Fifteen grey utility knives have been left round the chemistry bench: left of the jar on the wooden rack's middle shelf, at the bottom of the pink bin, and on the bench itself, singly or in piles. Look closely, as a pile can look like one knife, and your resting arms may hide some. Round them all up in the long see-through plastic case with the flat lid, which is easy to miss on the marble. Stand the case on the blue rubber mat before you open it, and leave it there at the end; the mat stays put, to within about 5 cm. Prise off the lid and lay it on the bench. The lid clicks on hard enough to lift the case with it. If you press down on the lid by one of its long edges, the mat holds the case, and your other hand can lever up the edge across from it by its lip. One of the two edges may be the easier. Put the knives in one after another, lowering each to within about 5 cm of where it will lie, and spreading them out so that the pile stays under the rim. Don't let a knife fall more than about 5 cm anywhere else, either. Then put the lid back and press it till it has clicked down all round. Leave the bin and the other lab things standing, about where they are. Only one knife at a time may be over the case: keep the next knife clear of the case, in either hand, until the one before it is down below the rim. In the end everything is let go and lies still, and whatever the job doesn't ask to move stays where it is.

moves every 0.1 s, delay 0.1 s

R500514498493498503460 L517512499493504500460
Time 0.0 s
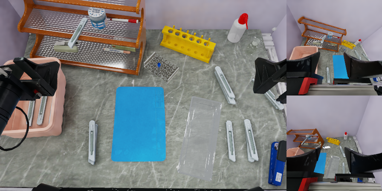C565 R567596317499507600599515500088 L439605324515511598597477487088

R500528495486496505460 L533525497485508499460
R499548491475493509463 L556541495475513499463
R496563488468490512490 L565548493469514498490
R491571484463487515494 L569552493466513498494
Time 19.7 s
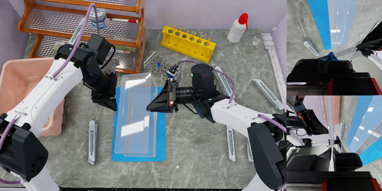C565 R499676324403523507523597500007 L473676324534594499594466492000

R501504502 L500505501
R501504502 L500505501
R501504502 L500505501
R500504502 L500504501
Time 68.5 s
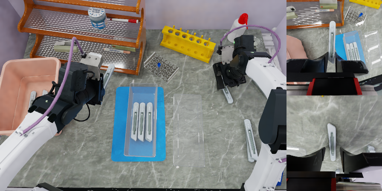C565 R580709360492594532597500524053 L462674338525565572596495471023

L553520466502482493490
L551521466501481493490
L552525466501480493490
L548534469500481494490
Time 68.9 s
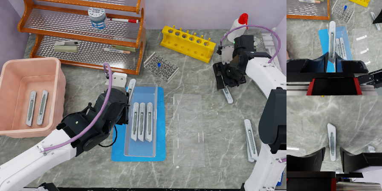C565 R580709360492594532597500524053 L483677323524564573597490477023

L545538473500481495490
L532543487502483496490
L522546500503485496490
L514539510504488496490
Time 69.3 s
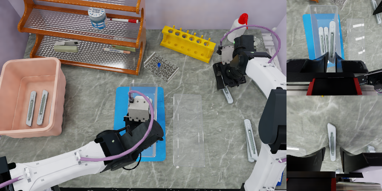C565 R580709360492594532597500524053 L497690311519566572598488485023

L508534512505490497490
L502524509504493498490
L497516507504494499490
L496511504503495500490
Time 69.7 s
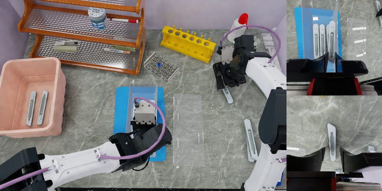C565 R580709360492594532597500524053 L501697313517564575598485491023

L495510503502496501490
L494511502502497502490
L494511502501497502490
L494511502501497502490
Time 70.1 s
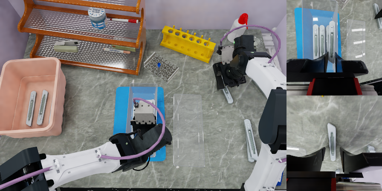C565 R580709360492594532597500524053 L502697313516563576598484492023

L495508501
L496505501
L498501500
hold
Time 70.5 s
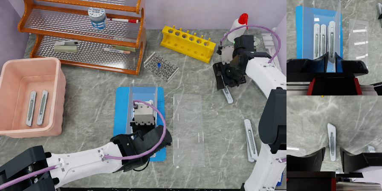C565 R580709360492594532597500524053 L501700314514563577599485494023

hold
hold
hold
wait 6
R500500500500501500460 L499500499500500500514
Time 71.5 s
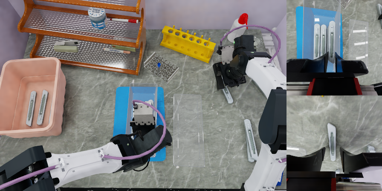C565 R580709360492594532597500524053 L501699314514562577599485494023

R500500500500501500460 L499501499500500501505
R500500500500500500460 L494483500
R500500500500500500478 L492465499
R500500500500500500478 L476450503497501500518
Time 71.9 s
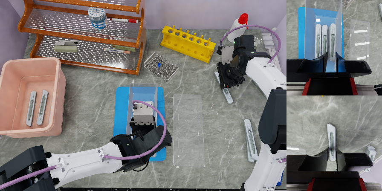C565 R580709360492594532597500524022 L499699314512563577599487495028

R500500500500500500479 L464435509497501498518
R500482500 L448439515495501499514
R499464500 L434452517492501502500
R485445493500502500490 L428466514489504506500
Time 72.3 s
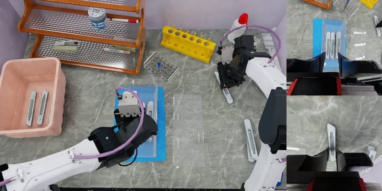C565 R580708360492595531597501524022 L487683317510563577599485499045

R472429491502503500490 L429472511487506507500
R451437482503505501490 L431471510487508506500
R436453473502507501490 L434468511488509504500
R431475467500510501490 L434466511489509503500
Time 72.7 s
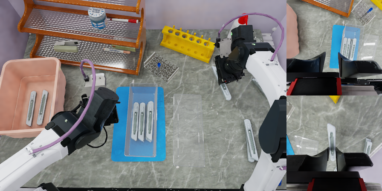C565 R570692357490594533597501524022 L462676324502571570600492506045

R431491462497512501490 L435467510489510502500
R435499462496514500490 L436469510490511502500
R437498465498515500490 L436471510491511502500
R436495467500516500490 L438478511491512502500
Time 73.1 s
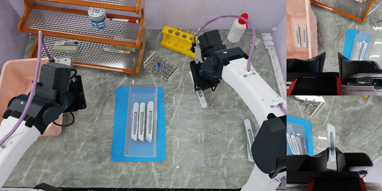C565 R545688347489594532598504521022 L438667330497577563600497509045

R436493468501516501490 L440484512491512501500
R436492469501516501490 L441489513492512500500
R436492470501516501490 L442490515494512499500
R435490473502517500490 L442490516496511499500
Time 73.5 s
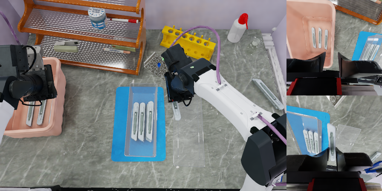C565 R522687335490595531599506513022 L416664335494583555600502509045

R432490477503517500490 L441491518498511499500
R435504478501516499490 L450505516499510499500
R441516478500515498490 L458519515500510499500
R460534488500513497490 L477536511501509498500
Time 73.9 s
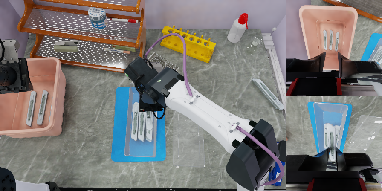C565 R501683327488593534599510506022 L398664339493586550600504508045

R474546499501511496490 L490546512504509498500
R485544508502509497490 L499554511505507497500
R489541514503507498490 L500555514507506498500
R493530512504505498490 L497551518510505499500
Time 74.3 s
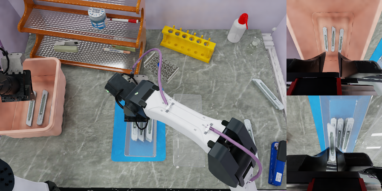C565 R489693321492595531600509499022 L393681337496590543600503503045

R495520511504504498490 L496551520511504499500
R498514510504503498490 L496544520510504499500
R500512510504503497490 L495535521510503499500
R501512509503502497490 L495517521510503499500
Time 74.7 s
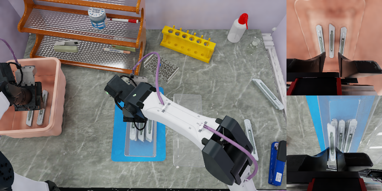C565 R487696322492594532599510496022 L393699337496590543600503502045

R502512508503502496490 L495505519510503499500
R502511506502502496490 L496497516509503498500
R501508504501501497490 L498497512508503498500
R500503503 L499498509506503497500
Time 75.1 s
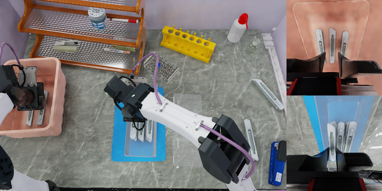C565 R488699323495594533600507495022 L392702340495588547600504502045

R498497502 L500499507505503497500
R498495501 L501498507504503497500
R497495501 L502499505503503498500
R497495501 L503500503502502498500
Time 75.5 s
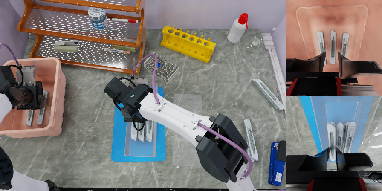C565 R489701323497594534600506494022 L392702341497586550600503501045

R497495501 L502500502
R498496501
R499497500 L500501498
L499501498
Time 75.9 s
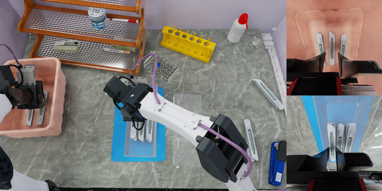C565 R488700324496594534600507494022 L393702342499585552600501499045

L499501498
L500501498
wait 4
R500499499500500500514 L500507498
R500499499500500500506 L500513498
R505481499500500500505 L499518498
R509462499 L498518500
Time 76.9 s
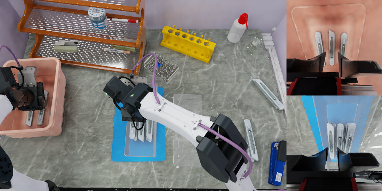C565 R488700324496594534600506494029 L393704341500586550600500500045

R532458496500500500526 L497510503
R555459491500499500526 L496503505503500502500
R580473486499498499520 L495497507503500502500
R592488486499498497500 L496498505
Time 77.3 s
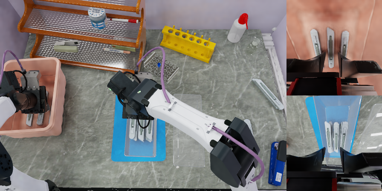C565 R495689322495594535600507494053 L393708340500587550600500500045

R590502487499496497500 L496498504
R583510488500495498500 L496498504
R579511489500494499500 L497498504
R578509490501493500500 L497498503
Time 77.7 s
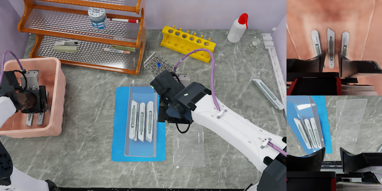C565 R525687317500594533600503492054 L393708340500586550600500500045

R578507490501493500500 L498498502
R578509489501492499500 L499498502
R579510488500491499500 L499498501
R579512487500490498500 L499498501
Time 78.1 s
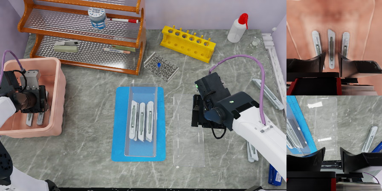C565 R551687313501594534600503491054 L393708341499586551600501500045

R579513486500489498500 L499498501
R577513486500488498500 L499498501
R573518486499488499500 L499498501
R570523487499487499500 L499499501
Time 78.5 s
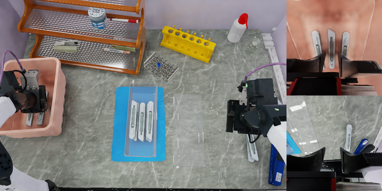C565 R579689308504594534599500489054 L393708341499586551600501500045

R547532490500487500500 L499499501
R526537495500486501500 L499499501
R506532500500487501500
R497522503501489502500
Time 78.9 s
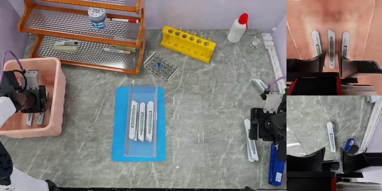C565 R595695304504595532600498493054 L393708341499586551600501500045

R497513503502493502500
R496510502502496502500 L499499501
R496511499500497503500
R496511498500498503500
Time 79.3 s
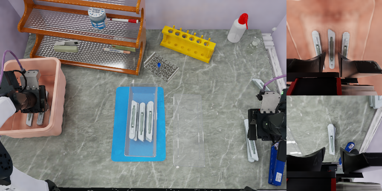C565 R596696305503594533600498499054 L393708341499586551600501500045

R496509497499498503500
R498506499
R499503500
hold
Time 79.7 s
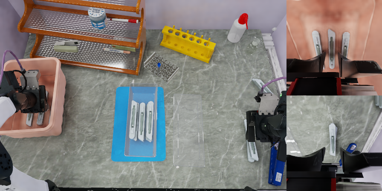C565 R595699305500594533600500501054 L393708341499586551600501500045

hold
hold
hold
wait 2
R500507498 L500499500500500500460
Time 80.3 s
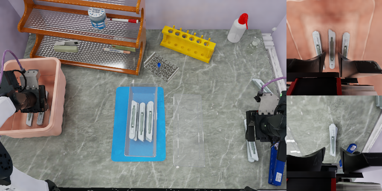C565 R595699305499594534600500501054 L392708341499586551600501500045

R500514498 L500499500500500500460
R500520499 L500500500500500500466
R501520501 L501500500500500500478
R502512505 L501500500500500500478
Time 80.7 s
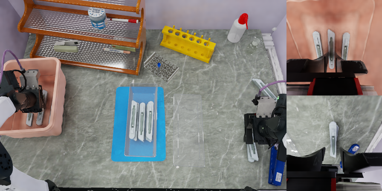C565 R594703303498595532600501501054 L392708341499586551600501500022

R502505506503500498500 L501500500500500500478
R503499507503500498500 L501481500
R502499505 L501462500
R501498503 L501437500
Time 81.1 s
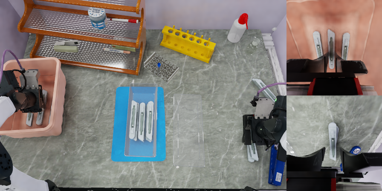C565 R594706304499595532600501501054 L392707341499586551600501500022

R501499502 L502419497
R501499502 L505410492
L508412486497500498490
L514419480494500497490
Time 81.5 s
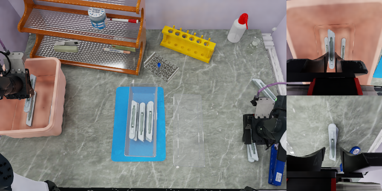C565 R594706304499594533600501501054 L389682347496582557600504500022

L520425476492500496490
L545450472491501495490
L568474469490501495490
L591502467489502494490
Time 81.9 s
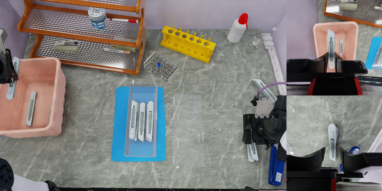C565 R595706304500594533600500501054 L392657346495581558600506500022

L596511468491500494490
L589516468493497495490
L582516472495495497490
L579519476496494498490
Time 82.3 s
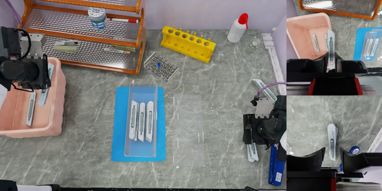C565 R595706304500594533600500501054 L422658339503585553600502490022

L578521479498493498490
L575525482499492498490
L573527485501491499490
L571531487501491499490
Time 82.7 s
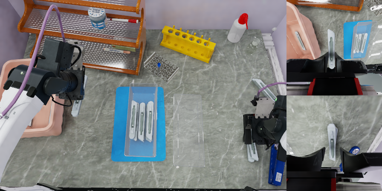C565 R595706304500594533600500501054 L448663332506587550599501487022

L570537490501491499490
L570544490500491500490
L569545490500491500490
L569544490501492500490
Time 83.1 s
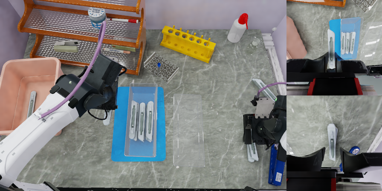C565 R595706304500594533600500501054 L471672327506587550599501487022

L568543491501492500490
L551546496503492499490
L536547501504492498490
L517540504505493498490
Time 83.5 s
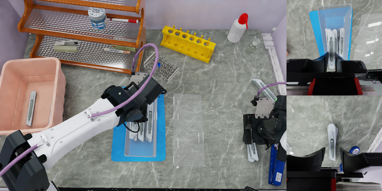C565 R595706304500594533600500501054 L490686322504588547599503487022

L503538503504493499490
L498528500502495501490
L497518499502496501490
L497510498502497501490
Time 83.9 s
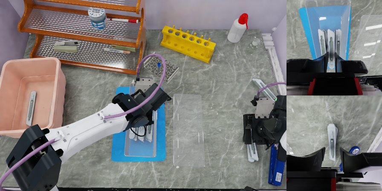C565 R595706304500594533600500501054 L495696323505587550600499491022

L496509497501497502490
L494510495500497503490
L493510494500497503490
L493509494500498503490
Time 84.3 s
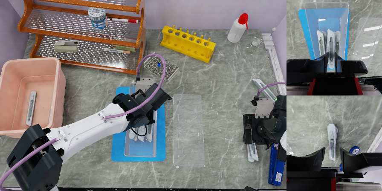C565 R595706304500594533600500501054 L495696324506586551600498492022

L494507496500498503490
L498502498
hold
hold
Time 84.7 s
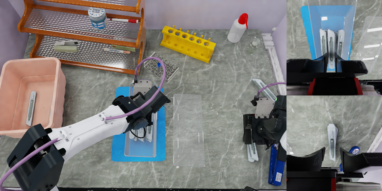C565 R595706304500594533600500501054 L493698323502586551600501495022

hold
hold
hold
R500499500500500500460 L500500500499501500514
R500499500500500500460 L500499500499501500505
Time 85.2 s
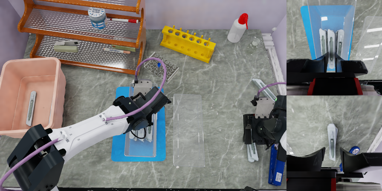C565 R595706304500594533600500501049 L493698323502586552600501495022

R500499500501500500460 L499480500499501500505
R500500500501500500479 L498461500
R500499500500500500479 L476448503498500501511
R499499500500500500479 L453441505498498502512
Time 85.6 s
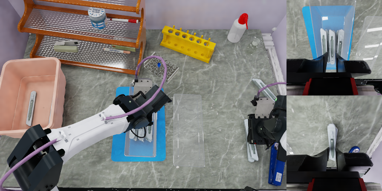C565 R595706304500594533600500501022 L494695323501586551600502494028

R497481500 L428446503496498504509
R495463501 L414449504494498505500
R476448503501501501490 L413455502493499505500
R457444504 L416461498491502506500
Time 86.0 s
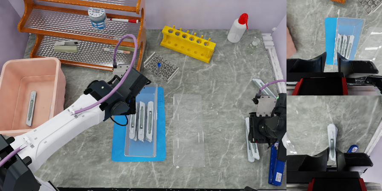C565 R594700306500594535600499501022 L475680328495586551600505502039

R434464499496502503490 L419464496490503505500
R425483496493505503490 L421461498491503504500
R423497496492508503490 L420462498493504503500
R426501500493511502490 L420463498493504503500
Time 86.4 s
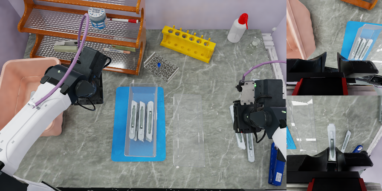C565 R573687311495592538600502508022 L449672332486589543599512507039

R427500506495512501490 L422470496494506503500
R428499511498513500490 L426474497495506502500
R427498512499513500490 L429482498495507501500
R427498513499512500490 L430485500496507500500
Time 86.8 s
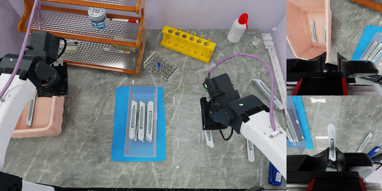C565 R551686312493594534600505508022 L426665334481590538598517510039

R427499513499512500490 L430488503497508500500
R427499513499511499490 L431493506497508500500
R428500512499510499490 L437507506497508499500
R429501512500509498490 L443517506498508499500
